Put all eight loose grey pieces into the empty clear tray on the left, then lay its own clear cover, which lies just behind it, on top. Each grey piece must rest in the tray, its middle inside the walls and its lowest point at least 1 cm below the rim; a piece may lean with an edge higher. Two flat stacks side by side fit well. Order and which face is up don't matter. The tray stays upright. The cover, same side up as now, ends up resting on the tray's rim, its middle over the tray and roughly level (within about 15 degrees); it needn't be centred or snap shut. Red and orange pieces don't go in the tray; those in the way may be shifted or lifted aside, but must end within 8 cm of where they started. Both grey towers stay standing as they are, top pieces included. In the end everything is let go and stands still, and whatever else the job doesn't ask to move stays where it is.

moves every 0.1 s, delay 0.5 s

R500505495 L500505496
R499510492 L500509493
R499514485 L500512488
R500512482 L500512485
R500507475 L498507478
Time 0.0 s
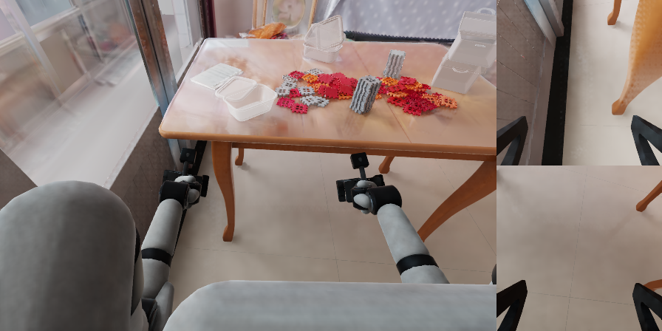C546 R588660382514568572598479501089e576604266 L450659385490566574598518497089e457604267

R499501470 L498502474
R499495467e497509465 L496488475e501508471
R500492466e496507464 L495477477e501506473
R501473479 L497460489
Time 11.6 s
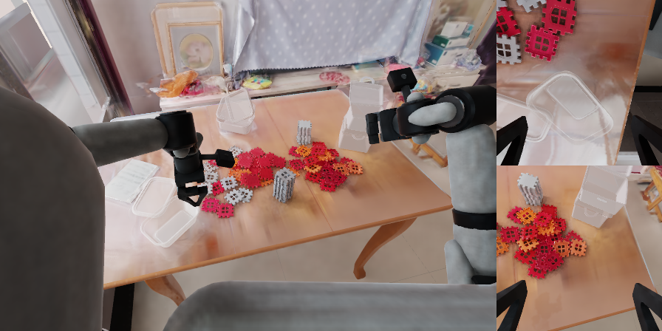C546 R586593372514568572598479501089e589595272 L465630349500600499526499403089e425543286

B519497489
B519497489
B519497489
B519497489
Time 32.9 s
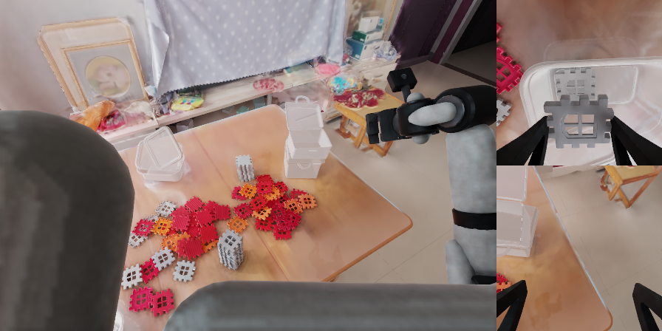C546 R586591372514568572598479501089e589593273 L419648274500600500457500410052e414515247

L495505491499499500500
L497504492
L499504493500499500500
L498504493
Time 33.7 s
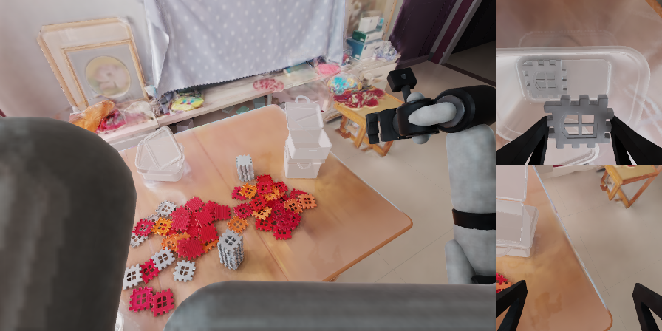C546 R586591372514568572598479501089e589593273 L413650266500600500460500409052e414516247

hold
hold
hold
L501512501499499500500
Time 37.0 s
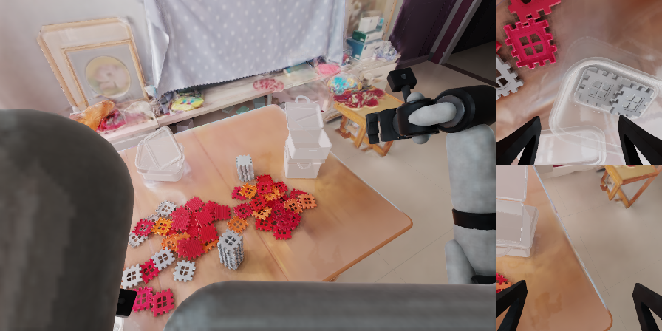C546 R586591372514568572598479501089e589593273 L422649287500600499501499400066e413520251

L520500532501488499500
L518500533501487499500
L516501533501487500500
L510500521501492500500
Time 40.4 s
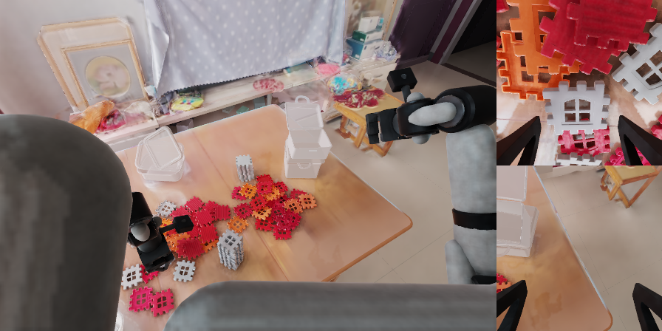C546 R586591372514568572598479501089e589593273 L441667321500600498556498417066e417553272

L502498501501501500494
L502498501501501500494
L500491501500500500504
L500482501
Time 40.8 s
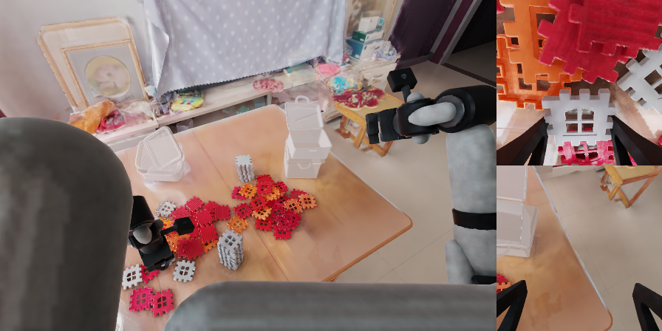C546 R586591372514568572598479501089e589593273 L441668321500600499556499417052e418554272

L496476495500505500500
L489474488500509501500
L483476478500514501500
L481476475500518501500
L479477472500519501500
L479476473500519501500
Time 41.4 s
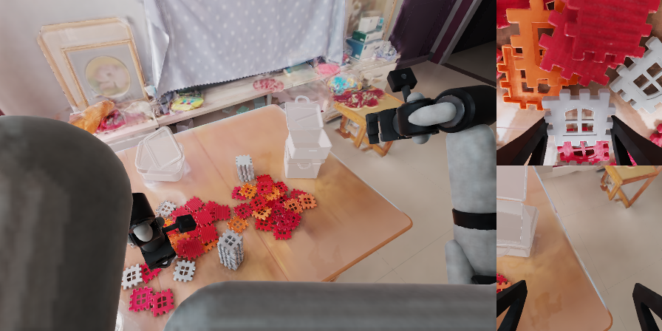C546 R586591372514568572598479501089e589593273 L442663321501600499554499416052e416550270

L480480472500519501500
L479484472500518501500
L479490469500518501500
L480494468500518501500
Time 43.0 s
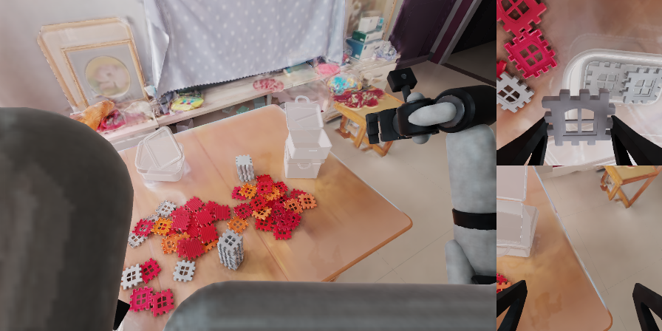C546 R586591372514568572598479501089e589593273 L420648284501600500468500405052e413518250

L499506492499503499500
L499504494
L501502497
L501501498
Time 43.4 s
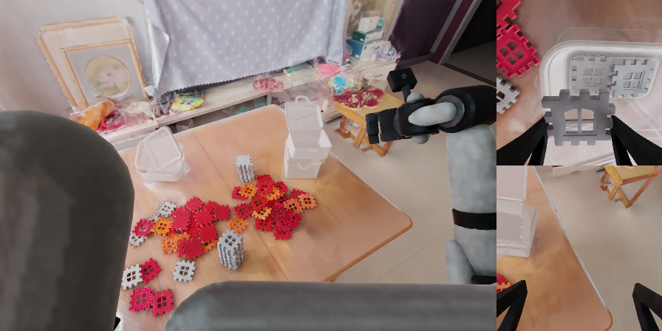C546 R586591372514568572598479501089e589593273 L417649281500600500464500407052e413518249

hold
hold
hold
hold
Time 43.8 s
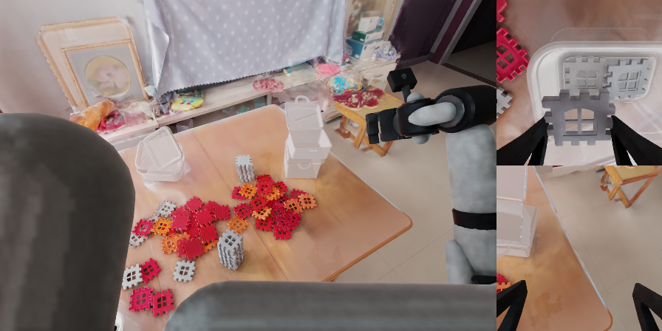C546 R586591372514568572598479501089e589593273 L417651279500600499461499408052e413519250

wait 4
L498510498
L496522496
L497526497
L501523503
L500516505
L500512504
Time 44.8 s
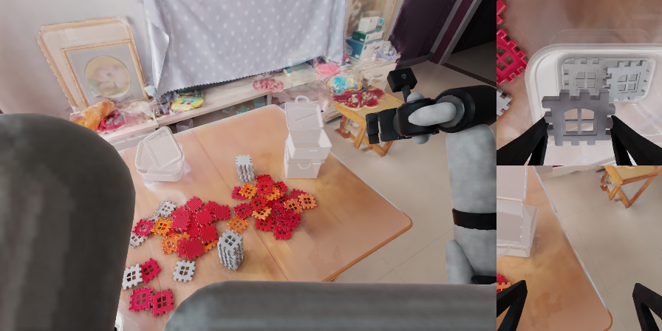C546 R586591372514568572598479501089e589593273 L416652279501600499461500408052e413520251

L498506503501500501514
L498501504501500501507
L498499504
L498498504
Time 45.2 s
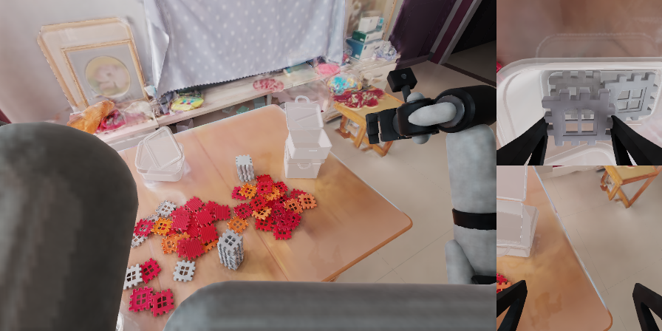C546 R586591372514568572598479501089e589593273 L416663277502600498461499408052e412528254

L498498504
L498498504
L499498503
L499488502
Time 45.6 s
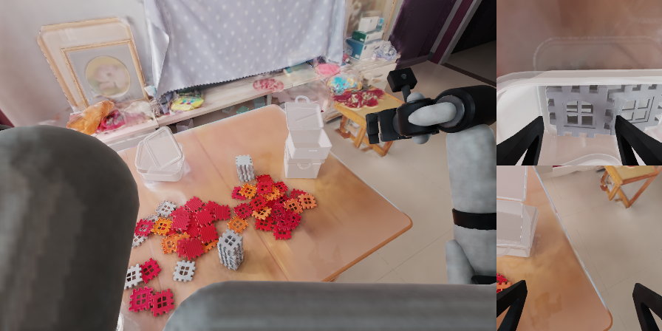C546 R586591372514568572598479501089e589593273 L416664277502600498461499408060e411531255

L499478501
L500465502
L500459501
L507469507500507500508
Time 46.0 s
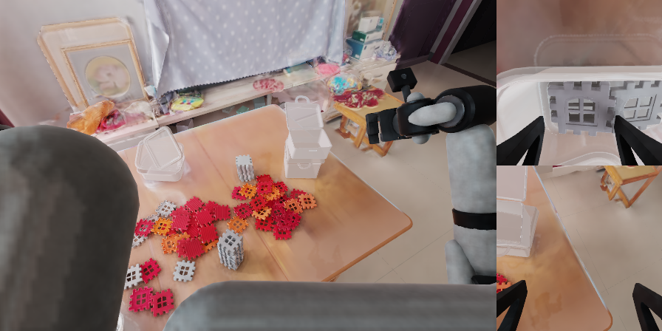C546 R586591372514568572598479501089e589593273 L416664277501600499461499408060e412529254

L510482511500514501508
L518493514500517500505
L524496519500519499500
L524498522500520499500
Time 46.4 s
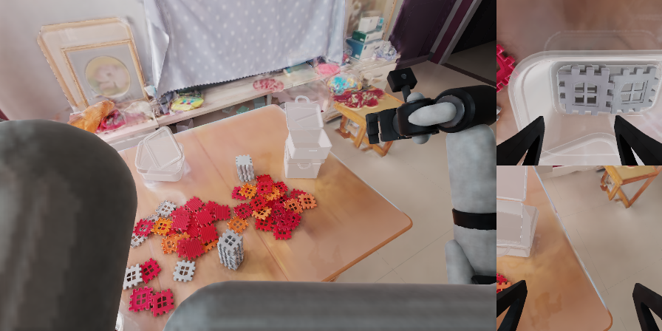C546 R586591372514568572598479501089e589593273 L417653279501600499461500408060e412523252

L527498522500520499500
L526499520500520499500
L526499521500520499500
L525499521500520499500
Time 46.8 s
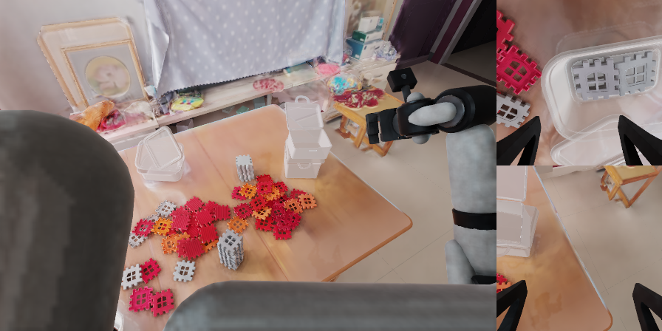C546 R586591372514568572598479501089e589593273 L421649283499600499441499419066e413519250

L526499521500520499500
L526499521500520499500
L525499521500520500500
L524500521500520500500
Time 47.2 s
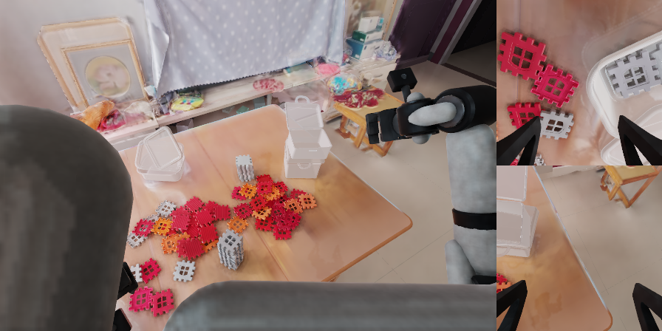C546 R586591372514568572598479501089e589593273 L431649292499600499420499439066e412523254

L523501521500520500500
L522501521500520500500
L523501520500520500500
L514500513500512500500
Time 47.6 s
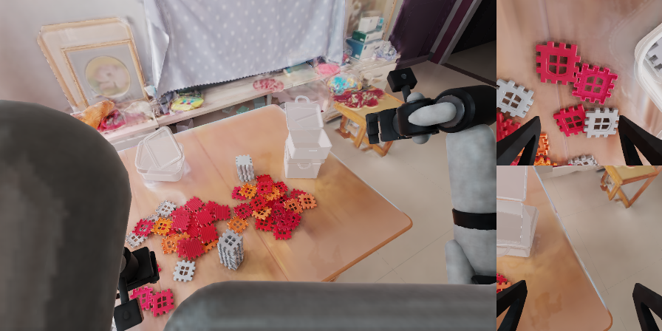C546 R586591372514568572598479501089e589593273 L441649300501600499406500465066e412528259

L512501510500510500500
L510502510500513501500
L512502513501513500500
L510499508500507499500
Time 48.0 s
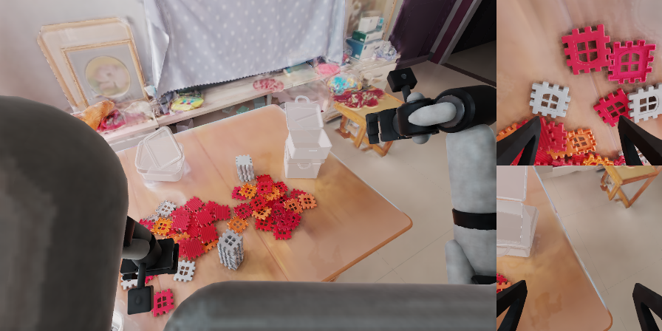C546 R586591372514568572598479501089e589593273 L450650308501600499400501493066e413534265

L504502503
L502505503500502500500
L503507503
L504507501
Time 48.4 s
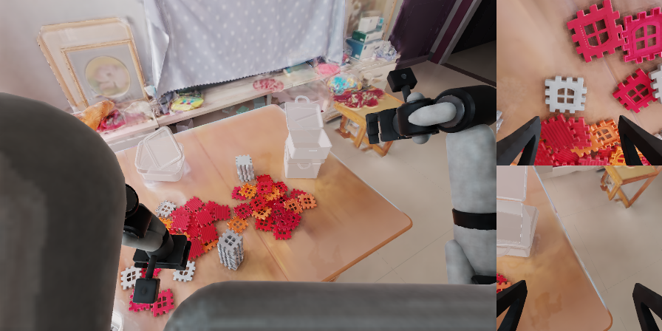C546 R586591372514568572598479501089e589593273 L454652311500600499400500507066e415538269

L504507499499502500500
L504506500
L504505500499502499500
L502503499
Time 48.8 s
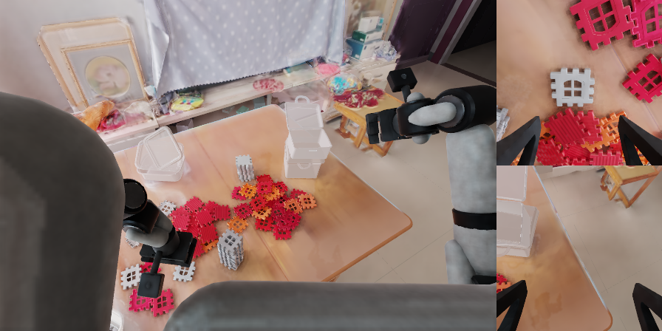C546 R586591372514568572598479501089e589593273 L456653314500600500401500512066e416541271

hold
hold
hold
L501510498
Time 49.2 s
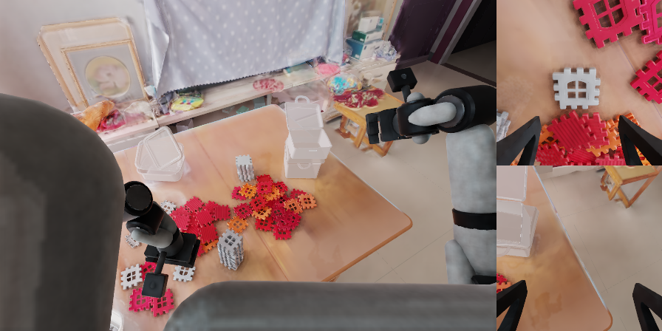C546 R586591372514568572598479501089e589593273 L457656315500600500401500515066e417543272

L501520497
L502524496
L504521497
L503515501
L502512501
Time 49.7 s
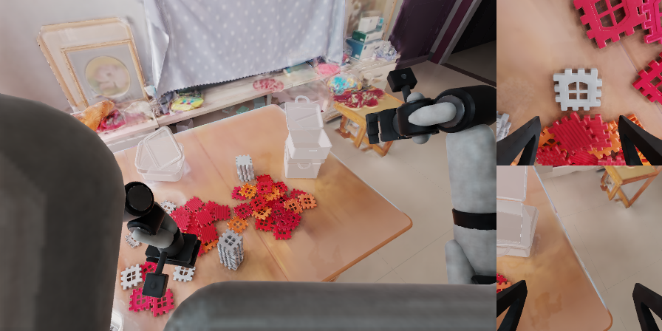C546 R586591372514568572598479501089e589593273 L457657315500600500401500515066e417545273

L501509501
L501507501
L501504501501500500479
L501501501501500500479
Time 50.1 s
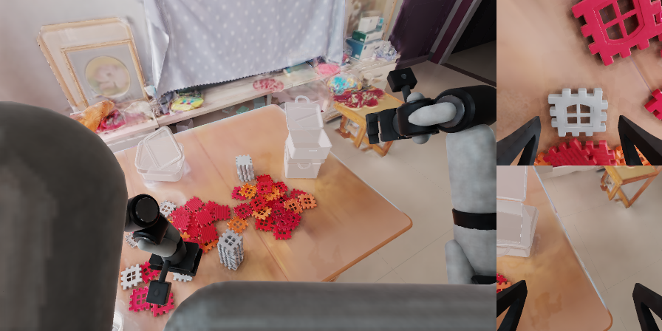C546 R586591372514568572598479501089e589593273 L457666313500600498401500516066e419551274

L501499500500500500490
L501499500500500500494
L501499500500500500494
L501499500500500500494
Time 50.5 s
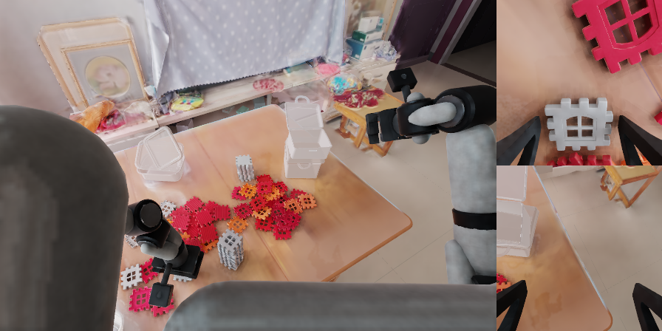C546 R586591372514568572598479501089e589593273 L457669313500600498401500516061e420553275

L501491500500500500504
L500483500
L496475497500497500500
L487472495500494501500
L479475485500488502500
L475478480501482502500
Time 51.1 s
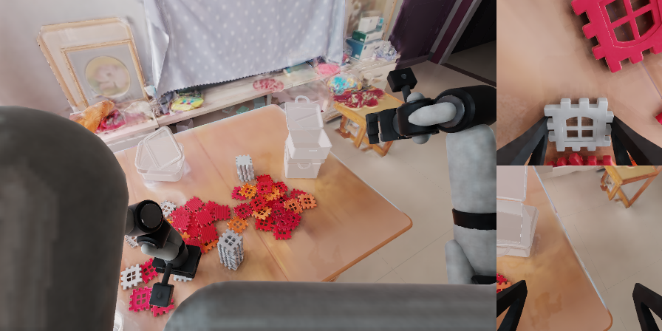C546 R586591372514568572598479501089e589593273 L458669313500600499401501516052e419552274

L472479474500480502500
L471479475499480502500
L472481477500481501500
L472483477500481501500
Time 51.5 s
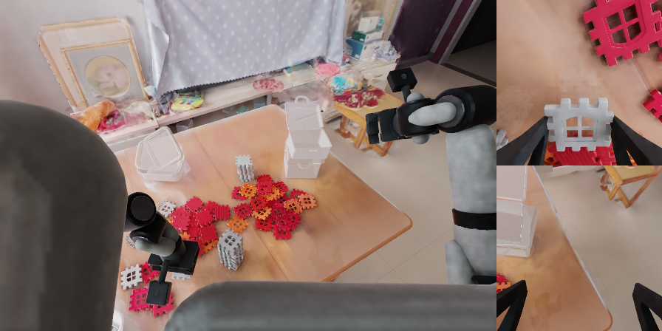C546 R586591372514568572598479501089e589593273 L457659311502600499400502507052e416544271

L473489474499481501500
L474494475500482501500
L475497474500482501500
L476498471499482500500
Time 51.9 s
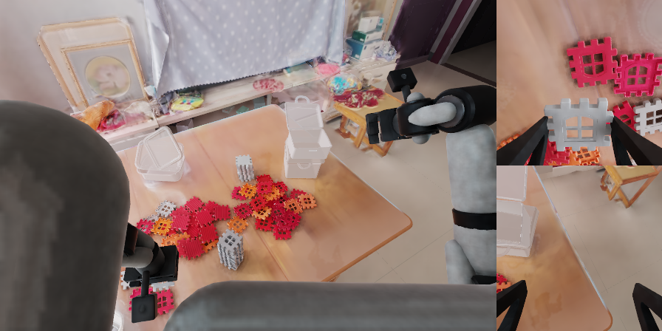C546 R586591372514568572598479501089e589593273 L447652302501600499402501479052e413533262

L476498471499482500500
L474498472500481500500
L474498471500481500500
L474498471499482501500
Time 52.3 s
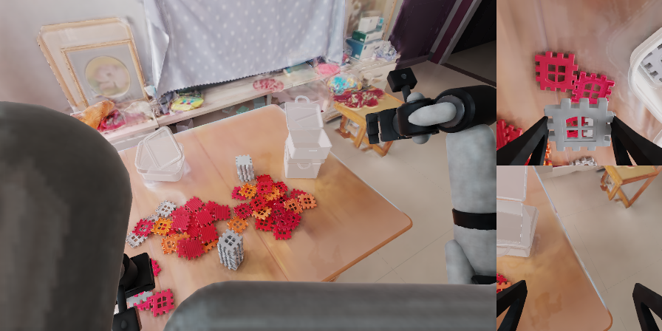C546 R586591372514568572598479501089e589593273 L437649292500600500411500454052e412524255

L472498471499482501500
L474499473499482501500
L482499481499489501500
L486499484500491501500
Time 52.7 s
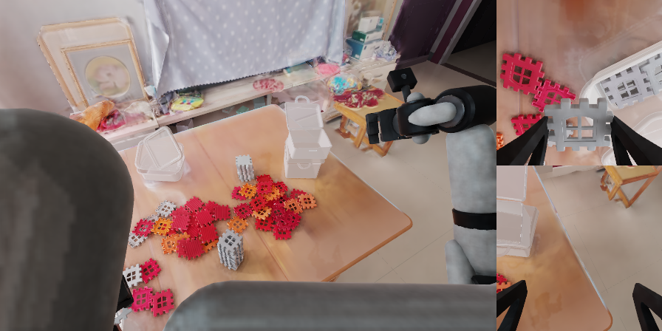C546 R586591372514568572598479501089e589593273 L429649282502600500426502433052e413519250

L486498485500489500500
L484499481499489501500
L486498485499492501500
L492501489499495500500
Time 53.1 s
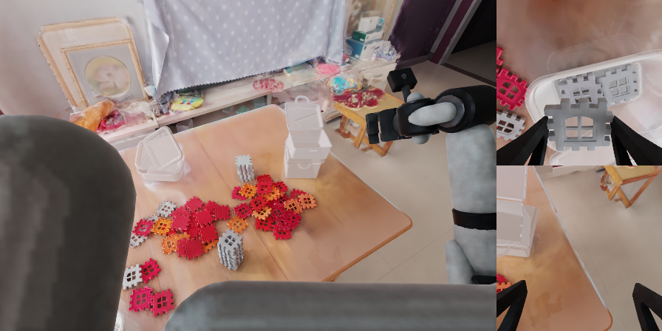C546 R586591372514568572598479501089e589593273 L420649273501600499442500419052e414516248

L493504492500496500500
L494505493500496500500
L496505493499497500500
L497505494499497500500
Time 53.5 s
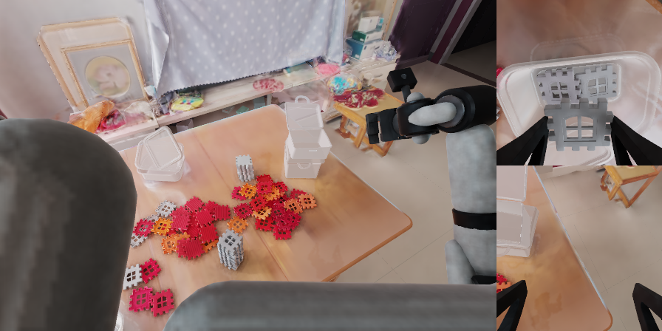C546 R586591372514568572598479501089e589593273 L416648268501600500453501412052e414515247

L496505495500497500500
L496504496
L498501497
hold
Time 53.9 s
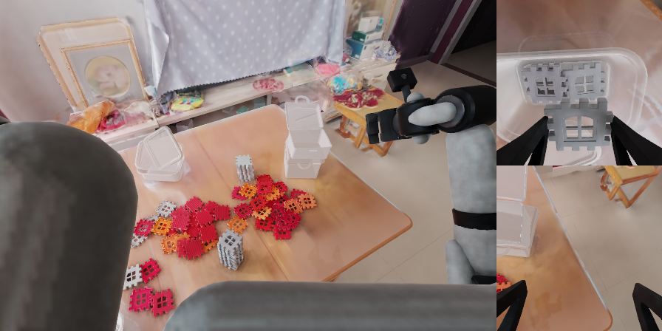C546 R586591372514568572598479501089e589593273 L413650266501600499457500410052e414516247

hold
hold
L500510501500498501500
L500520502
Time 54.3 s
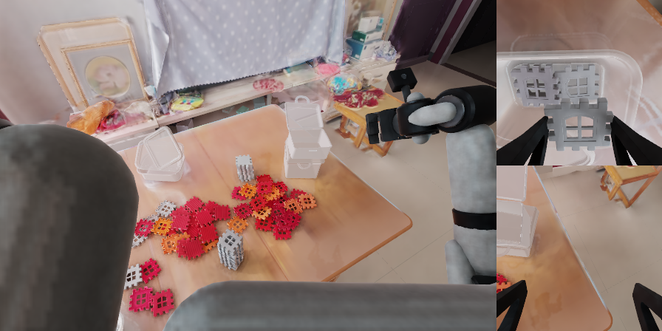C546 R586591372514568572598479501089e589593273 L412652264501600499459500409052e413518248

L503524501
L502520502
L501515501
L500511501
L500506501500500500514
L499502501500500500507
